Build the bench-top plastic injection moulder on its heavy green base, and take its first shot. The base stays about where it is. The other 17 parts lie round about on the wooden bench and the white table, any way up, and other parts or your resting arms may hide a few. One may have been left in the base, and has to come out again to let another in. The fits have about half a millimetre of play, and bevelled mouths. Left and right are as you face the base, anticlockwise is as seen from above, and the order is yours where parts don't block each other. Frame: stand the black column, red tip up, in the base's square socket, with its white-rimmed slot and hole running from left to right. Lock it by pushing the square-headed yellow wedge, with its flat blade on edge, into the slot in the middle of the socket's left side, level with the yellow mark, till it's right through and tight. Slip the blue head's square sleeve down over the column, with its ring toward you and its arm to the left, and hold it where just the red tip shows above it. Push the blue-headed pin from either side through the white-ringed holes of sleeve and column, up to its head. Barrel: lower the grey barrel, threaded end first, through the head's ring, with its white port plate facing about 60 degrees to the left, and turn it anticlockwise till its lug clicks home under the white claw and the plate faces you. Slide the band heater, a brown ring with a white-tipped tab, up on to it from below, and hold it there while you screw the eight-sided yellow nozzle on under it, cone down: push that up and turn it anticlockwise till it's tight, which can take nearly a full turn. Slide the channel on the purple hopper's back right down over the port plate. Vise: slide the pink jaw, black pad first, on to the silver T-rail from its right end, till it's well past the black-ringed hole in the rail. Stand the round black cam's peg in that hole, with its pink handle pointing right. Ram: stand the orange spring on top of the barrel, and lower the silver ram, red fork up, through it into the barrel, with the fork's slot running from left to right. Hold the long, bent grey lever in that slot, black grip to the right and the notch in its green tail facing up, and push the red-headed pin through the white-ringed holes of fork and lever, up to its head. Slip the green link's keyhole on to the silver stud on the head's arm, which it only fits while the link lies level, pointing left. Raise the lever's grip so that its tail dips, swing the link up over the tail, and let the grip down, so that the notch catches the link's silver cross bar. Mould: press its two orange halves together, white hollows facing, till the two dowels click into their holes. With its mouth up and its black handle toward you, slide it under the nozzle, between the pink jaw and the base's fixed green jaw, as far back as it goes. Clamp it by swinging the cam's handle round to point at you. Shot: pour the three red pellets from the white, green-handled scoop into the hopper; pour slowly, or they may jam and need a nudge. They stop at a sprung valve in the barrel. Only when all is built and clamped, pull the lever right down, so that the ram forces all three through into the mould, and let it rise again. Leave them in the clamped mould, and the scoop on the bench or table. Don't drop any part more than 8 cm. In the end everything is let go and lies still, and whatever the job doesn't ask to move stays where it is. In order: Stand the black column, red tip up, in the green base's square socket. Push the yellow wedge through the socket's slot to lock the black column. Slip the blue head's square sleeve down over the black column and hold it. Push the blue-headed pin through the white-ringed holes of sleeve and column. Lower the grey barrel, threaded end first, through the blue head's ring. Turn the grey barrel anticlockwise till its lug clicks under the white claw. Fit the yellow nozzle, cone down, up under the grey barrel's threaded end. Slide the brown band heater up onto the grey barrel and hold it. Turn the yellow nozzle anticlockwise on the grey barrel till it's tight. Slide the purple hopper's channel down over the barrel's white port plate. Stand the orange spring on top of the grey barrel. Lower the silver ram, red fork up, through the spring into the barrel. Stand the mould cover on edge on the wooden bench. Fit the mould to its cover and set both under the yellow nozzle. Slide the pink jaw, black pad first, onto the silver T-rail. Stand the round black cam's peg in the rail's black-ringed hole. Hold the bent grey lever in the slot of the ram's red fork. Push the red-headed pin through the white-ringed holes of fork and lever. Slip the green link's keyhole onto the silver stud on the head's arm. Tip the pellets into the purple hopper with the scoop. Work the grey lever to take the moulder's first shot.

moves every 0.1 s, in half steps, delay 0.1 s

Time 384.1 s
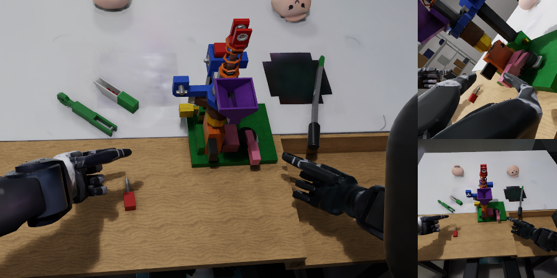C557 R560689362411500547531574559035e646664304 L485674350585519550455576547047e421623282

R516502507529486475500
R514500507529486475500
R513500511529486475500
R513500511527484475500
R513500511527484473500
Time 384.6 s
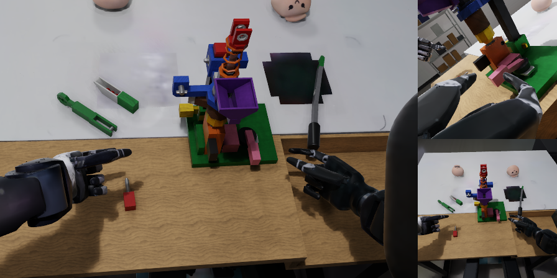C557 R563690363407507536535550580035e649661304 L485674350585519550455576547047e421623282

R515498513529486473500
R513500515527486475500
R513502513527484473500
R513502513527484471500
R513500515527484473500
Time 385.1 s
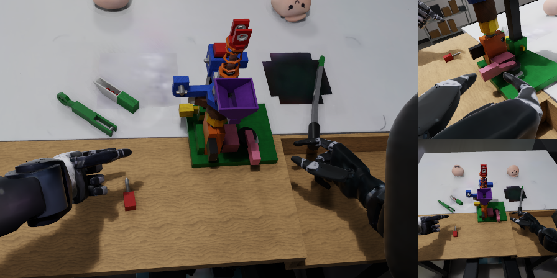C557 R565690365406520526530520593035e651657306 L485674350585519550455576547047e421623282

R511498517525486473500
R511500517525486471500
R509498516525484471500
R511498517525484471500
R511498519525486471500
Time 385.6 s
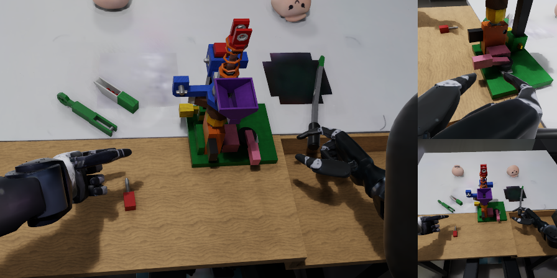C557 R567690368408535520520495598035e652652308 L485674350585519550455576547047e421623282

R511498519526486469500
R509498518526486469500
R509496520525486471500
R507496520524486469500
R509498518524486469500
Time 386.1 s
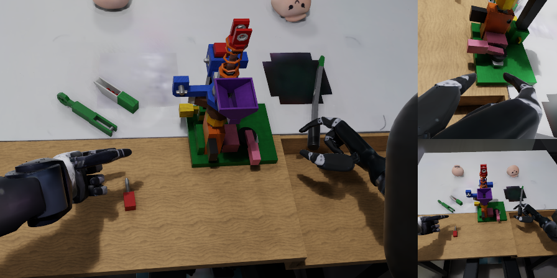C557 R570691371418555518500469595035e651647311 L485674350585519550455576547047e421623282

R507494520524484469500
R509496522524486467500
R507494524524488467500
R505494522524486469500
R505494522522486469500
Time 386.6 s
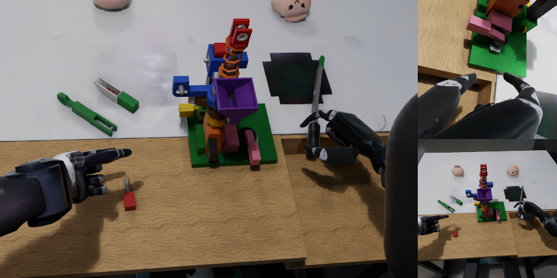C557 R572692375432570521480455587035e650641315 L485674350585519550455576547047e421623282

R505496522522486467500
R503494524524486467500
R503492524524488467500
R503494524522488467500
R499494522522486467500e475464527
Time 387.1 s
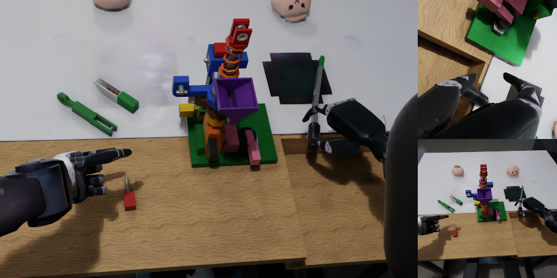C557 R575693379453583529454449573035e648635319 L485674350585519550455576547047e421623282

R501496524522486467500e473464527
R499490528524486469500
R497488530524486469500
R499496524522488467500
R501500524522488467500
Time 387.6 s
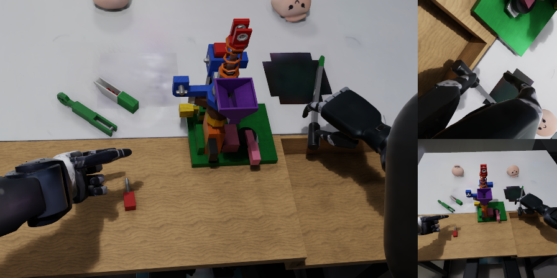C557 R577694384474588540432454558035e643628324 L485674350585519550455576547047e421623282

R499500524522486467500
R501502524522486467500
R501502524522486467500
R503506526524486469500
R511518523521490471500e508544490
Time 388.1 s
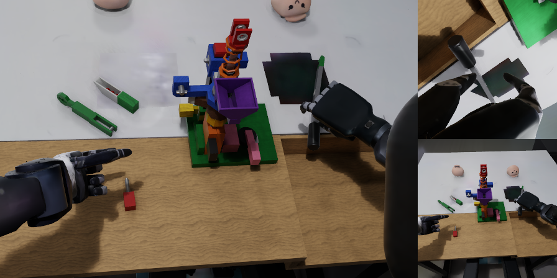C557 R578694390494583555414467540036e638626327 L485674350585519550455576547047e421623282

R523536515518492469500
R521540511516490469500
R515532515517488471500
R509526516517488477500
R507524512513492481500
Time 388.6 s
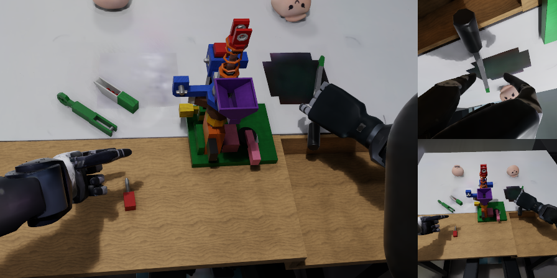C557 R582698395507572569405484527036e638632326 L485674350585519550455576547047e421623282

R506522508509494484500
R504518506507494488500e502530490
R504514506509494488500e507532488
R512524503506496490500
R512530499505496488500
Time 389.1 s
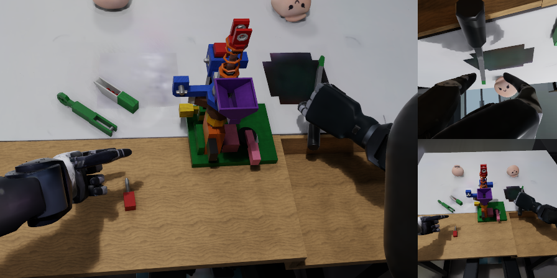C557 R584700400512562577402495520036e637637325 L485674350585519550455576547047e421623282

R504520500502496490500
R496508500e502520492
R494502500e506518490
R502510494
R504514492
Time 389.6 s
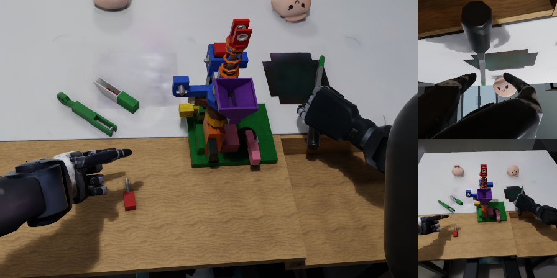C557 R584702400513560579402499518036e637641324 L485674350585519550455576547047e421623282

R502506498
hold
hold
hold
hold
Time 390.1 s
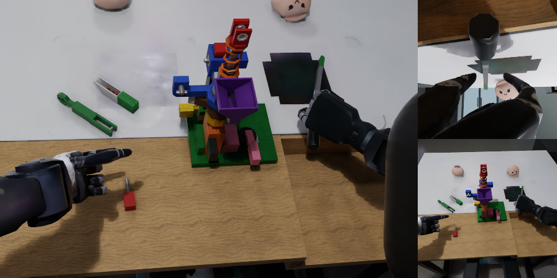C557 R585704399514560578402500518036e637642324 L485674350585519550455576547047e421623282

hold
R502512508500500502496
R503522516
R503530518
R498526510e488540491
R496520508e493538488
R502526502
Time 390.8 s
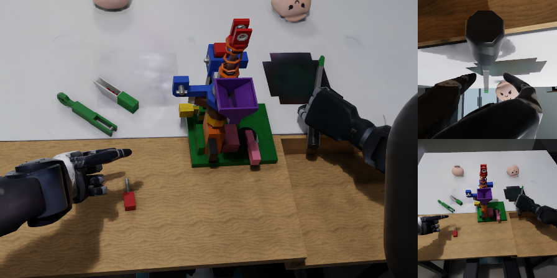C557 R586706404514559579402499518036e635646324 L485674350585519550455576547047e421623282

R504530500
R498520506
R496514508
R496514506e490526494
R494508504e494522492
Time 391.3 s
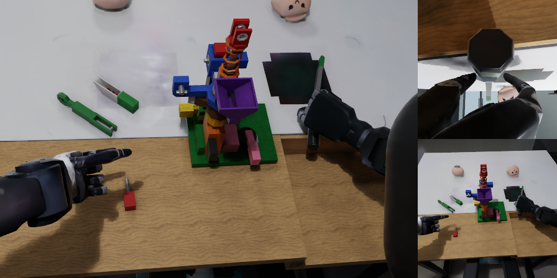C557 R587711405515560578402500519036e633650323 L485674350585519550455576547047e421623282

R498512496
R498512494
R498504498
hold
hold
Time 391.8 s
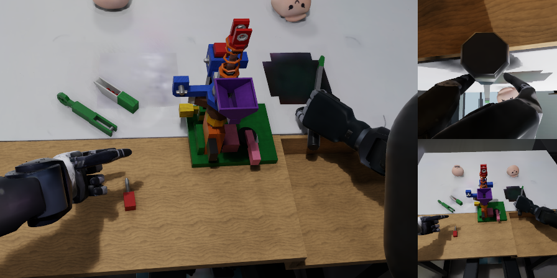C557 R587712406514560578402499519036e632653322 L485674350585519550455576547047e421623282

R500500500500500500465
R500500500500500500465
R500500500500500500490
R500500500500500500495
R500500500500500500495
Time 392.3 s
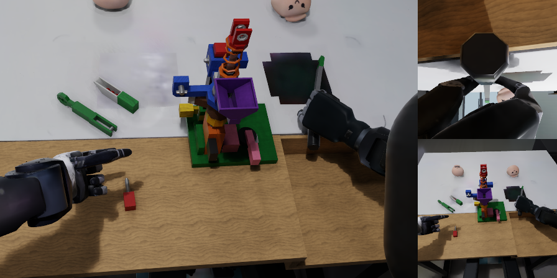C557 R587712406514560578402499519009e633652322 L485674350585519550455576547047e421623282

R500500500500500500495
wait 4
R498472500
R498444498498500504495
R488424495489502515495
R490408501483508525495
R488410499479510529495
R484416495478508531495
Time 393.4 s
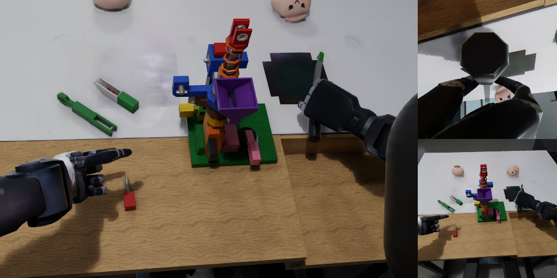C557 R583701403508570571403490521009e637646322 L485674350585519550455576547047e421623282

R484422495478508531495
R484424495477508529495
R482424493476508531495
R480422493478506531495
R480426491478506531495
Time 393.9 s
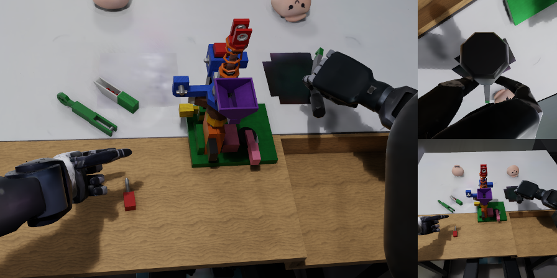C557 R577685400491584553410470532009e641638322 L485674350585519550455576547047e421623282

R480428491476506531495
R480428491476506531495
R478428493476504531495
R478428491478504531495
R478428493478504531495
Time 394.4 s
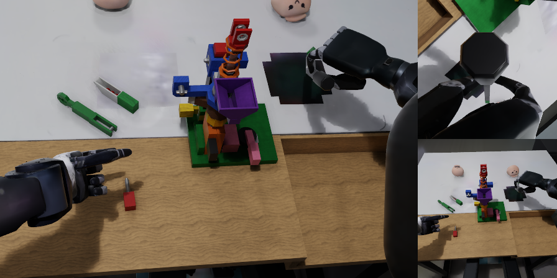C557 R572671397471589536421457544009e643634322 L485674350585519550455576547047e421623282

R480430493476504533495
R478430493476502533495
R476432493478502533495
R476434493478502533495
R476436493476502533495
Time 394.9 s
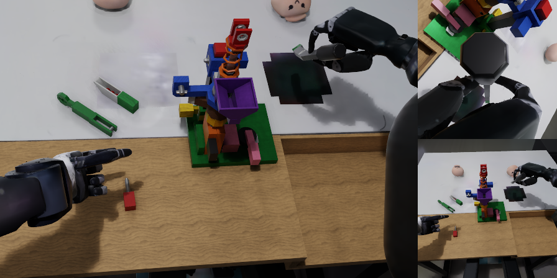C557 R565653394445582517438446557009e643632323 L485674350585519550455576547047e421623282

R476438495476502533495
R476438497476502533495
R472442495476500533495
R472442495476500533495
R470444495476498535495
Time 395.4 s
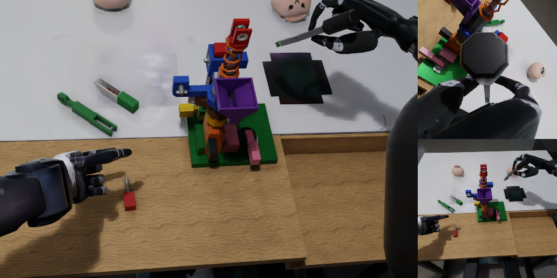C557 R560639392424565502455444569009e641632324 L485674350585519550455576547047e421623282

R470446495478498535495
R470450495476498533495
R468452494476498533495
R468452494476496535495
R468456492476496535495
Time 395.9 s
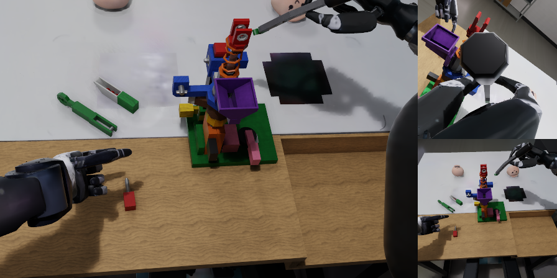C557 R553625391409539491469448580009e637634326 L485674350585519550455576547047e421623282

R468462494474496535495
R468464494474496535495
R466464492474496535495
R468470490474496535495
R469472486474494535495
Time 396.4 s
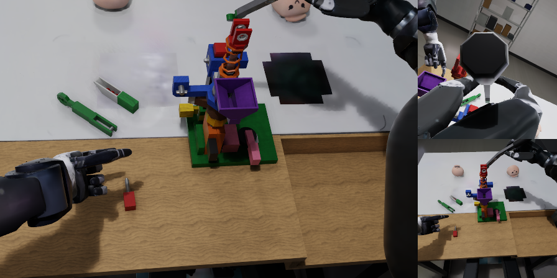C557 R547615391402508484482459589009e632639328 L485674350585519550455576547047e421623282

R471480485472494533495
R471484483472494533495
R475490477472492531495e488526495
R477496473470492531495e492526494
R489506471471492527495
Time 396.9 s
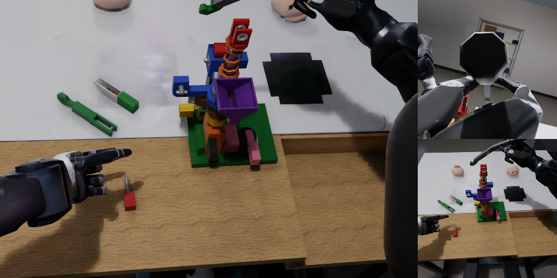C557 R541610387404477482487477596009e627646327 L485674350585519550455576547047e421623282

R496510470475492525495
R499516478479494517495
R499518484485496511495
R501516488490498507495e510506493
R502514490490498507495e512502493
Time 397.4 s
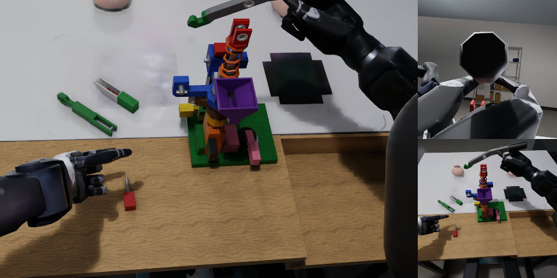C557 R540613382410460483486491599009e626653325 L485674350585519550455576547047e421623282

R504510490492498506495
R508506494494500508495
R504510492494500508495
R504506496494500506495
hold
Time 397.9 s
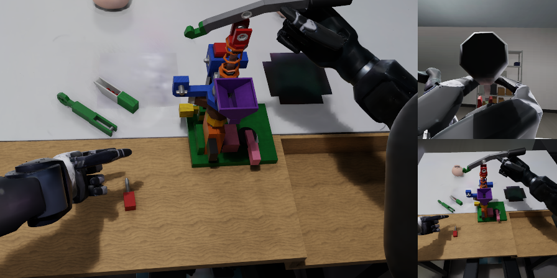C557 R540616380412456485485496599009e628655323 L485674350585519550455576547047e421623282

hold
R502496500
R500496500
hold
hold
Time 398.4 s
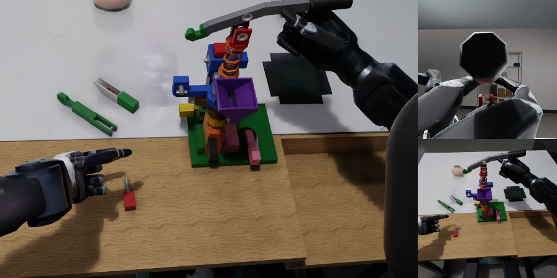C557 R541617380412455485485498599009e628655323 L485674350585519550455576547047e421623282

R498498498504498502495
R498498498506498502495
hold
hold
hold
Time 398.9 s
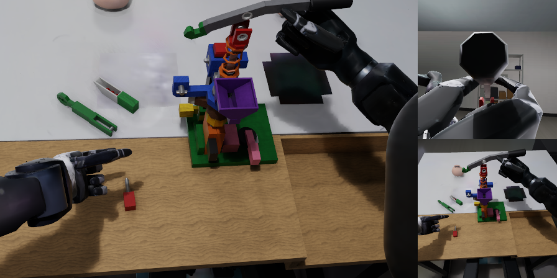C557 R540616380413453484484496599009e627656323 L485674350585519550455576547047e421623282

hold
R498506500
R498510502504500500495
R498510502
R498508502
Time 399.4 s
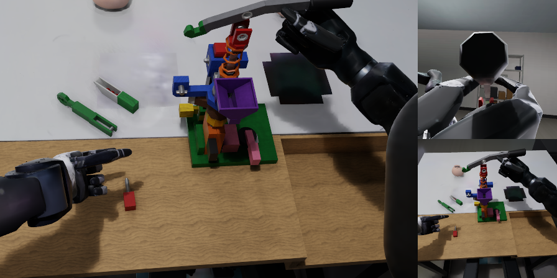C557 R540615380413453483484493598009e627656323 L485674350585519550455576547048e421623282

R498512500
R500514498
R500518500
R500518500
R498514500
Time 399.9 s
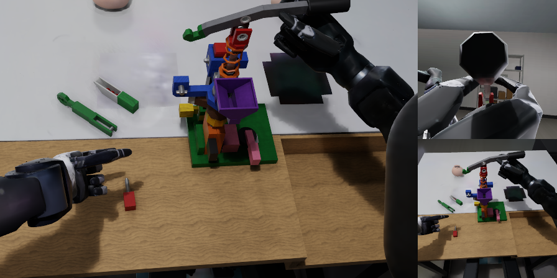C557 R540618380413453483484493598009e627657322 L485674350585519550455576547048e421623282

R498508500
hold
hold
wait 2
R500508498500502500495
R500514498500506500495
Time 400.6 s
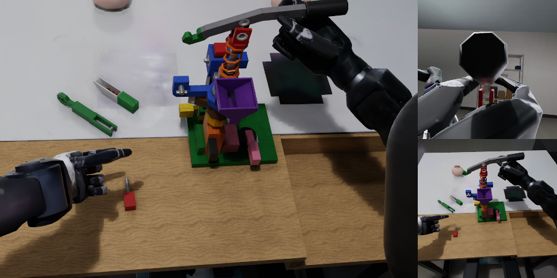C557 R540619380413453483484493599009e626658322 L485674350585519550455576547048e421623282

R500518498498508500495
R500514498
R500514500
R502516502
R500516502498498500495
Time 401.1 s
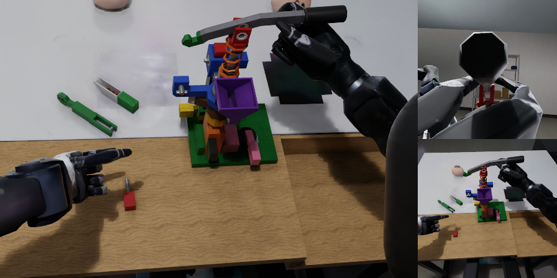C557 R540622380413453486488493599009e626660321 L485674350585519550455576547048e421623282

R500514502
R500512504
R500508502
R500508502
R500508502
R500508502
R500506502
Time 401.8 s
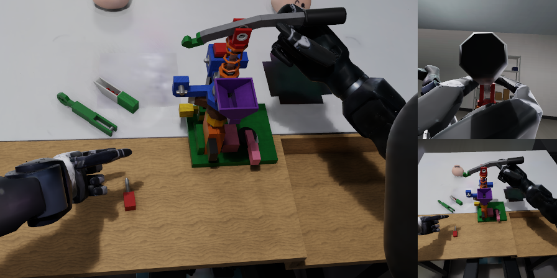C557 R540622379413452485487492599009e626661320 L485674350585519550455576547048e421623282

R500504502
R500504500
R500504500
R498504500
hold
hold
R498506500
R496510500
R496508500
R498504500
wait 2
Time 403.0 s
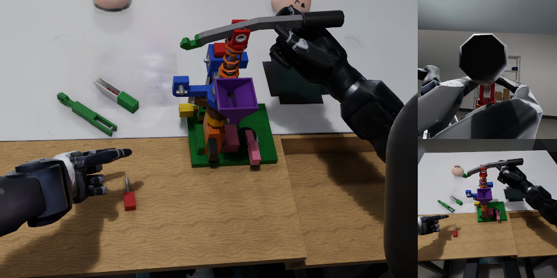C557 R540624380414452485487493599009e626661320 L485674350585519550455576547048e421623282

hold
R498502500
R496504500
R496504500
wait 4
R500502502
R500504504
R500506506
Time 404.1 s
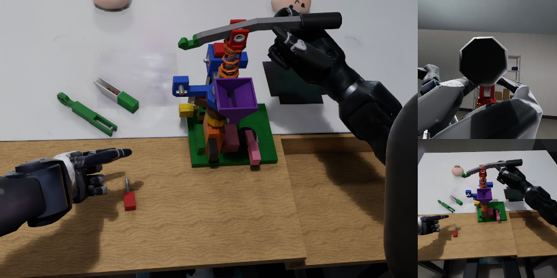C557 R540624379414452485487493599009e625662320 L485674350585519550455576547048e421623282

R498508506
R498506504
R498504502
hold
hold
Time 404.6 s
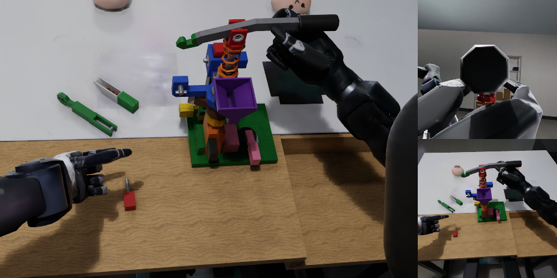C557 R539625380414452484486492599009e625662320 L485674350585519550455576547048e421623282

R496502500500500496495
R492502498500500492495
R490500498501502490495
R490496496500502492495
R496488496
R498490498
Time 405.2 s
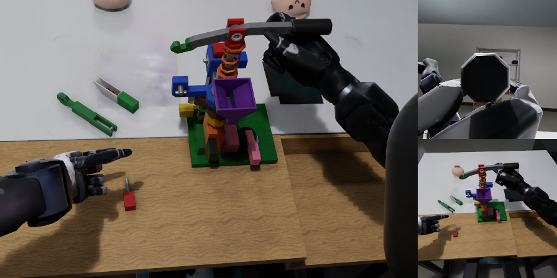C557 R537627379411457486487495599009e625661320 L485674350585519550455576547048e421623282

R500488498
R500488498
R502490498
R502490498
R502492498
R502492500
R502494500
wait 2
R504496500
R508494500
R510492501
R510490501500498500495
R508492500
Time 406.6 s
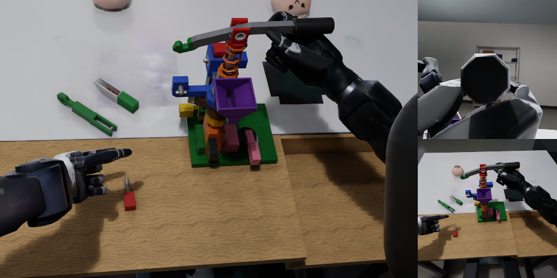C557 R538627380410458486487495599009e626660321 L485674350585519550455576547048e421623282

R504492500
R502492498
R502494500
R502494500
R500494498
R500494498
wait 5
R504500500
R508500500
R510500502
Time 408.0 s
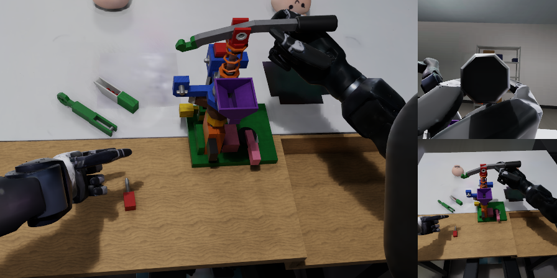C557 R539626380410458486487495599009e627660321 L485674350585519550455576547048e421623282

R510500502
R508502502
R504502500
hold
hold
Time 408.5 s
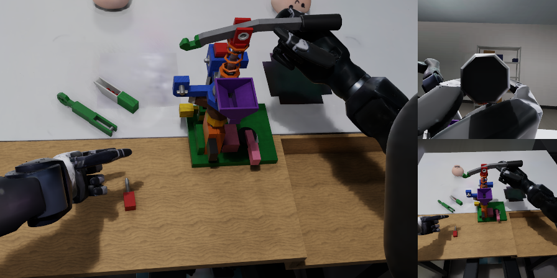C557 R540625380410458485486495599009e628659320 L485674350585519550455576547048e421623282

R502502502
hold
hold
R504504502
R506506502
R504504502
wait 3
R502502500
R502504502
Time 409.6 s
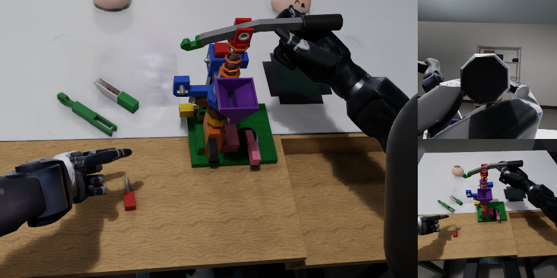C557 R541625380410458485486494599009e628659320 L485674350585519550455576547048e421623282

hold
hold
hold
hold
L500506498508510508496
L502514494517520517500
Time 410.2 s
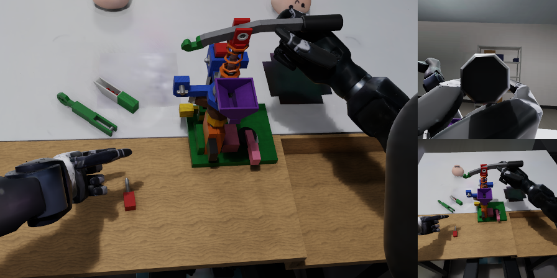C557 R541626380410458485486494599009e628659320 L485674350585519549455575548048e421624282

L502520492521524521500
L501528486519524521500
L501524486519524521500
L499524486519524523500
L497524488519522523500
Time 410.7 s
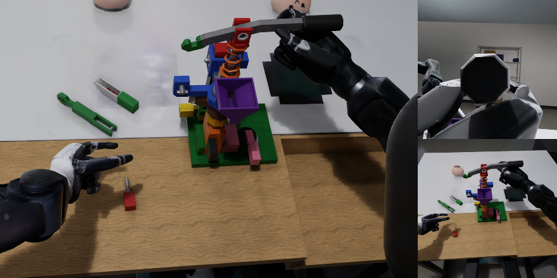C557 R541626380410458485486494599009e628659320 L485676350589526537455553571048e421626281

L497524490519522523500
L497524488517522523500
L495524488517522523500
L494524492519520525500
L492524492519520525500
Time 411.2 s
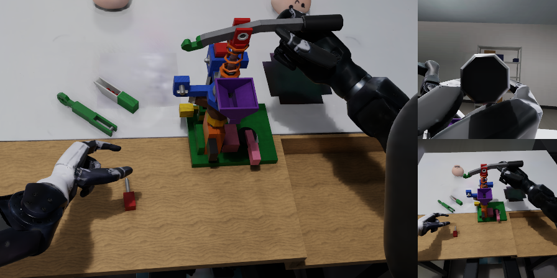C557 R541626380410458485486494599009e628659320 L486679349589539525463529588048e420627280

L496522492519522525500
L499522490519522525500
L498522492519520525500
L498522492519522525500
L498522492519522525500e502498506
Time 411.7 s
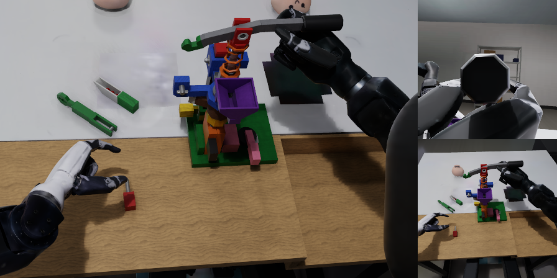C557 R541626380410458485486494599009e628659320 L485683347582554519476503597048e420629279

L498520492519520525500e504498506
L500514496521520525500
L502506502523522523500
L502512500521520525500
L502516496521520525500
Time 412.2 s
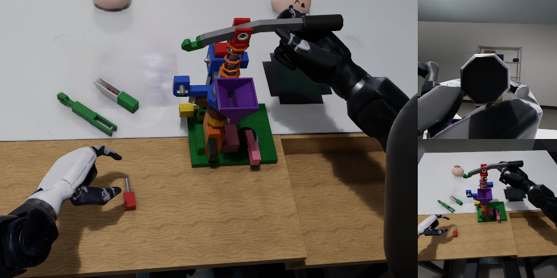C557 R541626380410458485486494599009e628659320 L484687346572568515494484599048e420629279

L504514494521522525500
L500514498521520527500
L500514498521518527500
L504512498521520527500
L504512498521520527500
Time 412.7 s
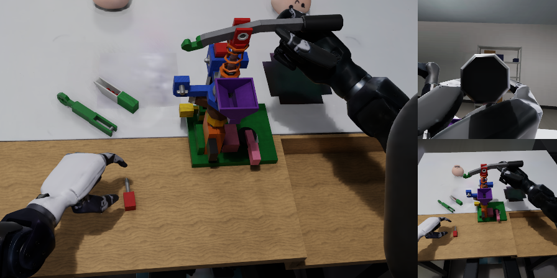C557 R541626380410458485486494599009e628659320 L484690344556581517521467592048e421629281

L504512500521518527500
L504512498521518527500
L506510498521520527500
L506510498521520527500
L506510498523518527500
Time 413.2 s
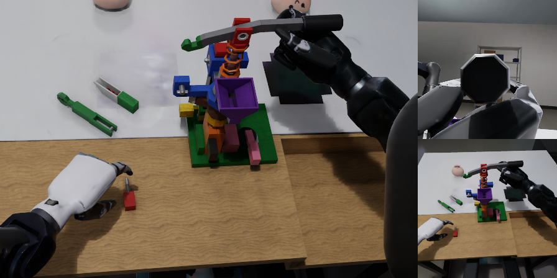C557 R541626380410458485486494599009e628659320 L485693342541588523542460581048e421630282

L506512498521518529500
L508512496521518529500
L508510496521518529500e502512500
L508510496521518529500e500516496
L506516492519516527500
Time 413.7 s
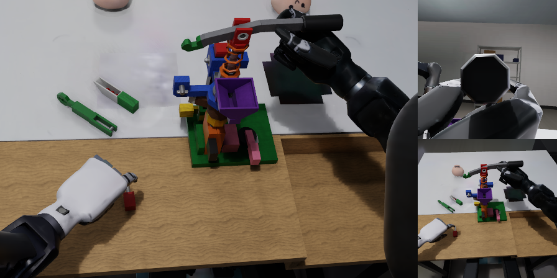C557 R541626380410458485486494599009e628659320 L485695342521591536566460564048e422630284

L507520488517516527500
L507522488517516529500
L505524484517514529500
L505524484517514527500
L505524482515514527500
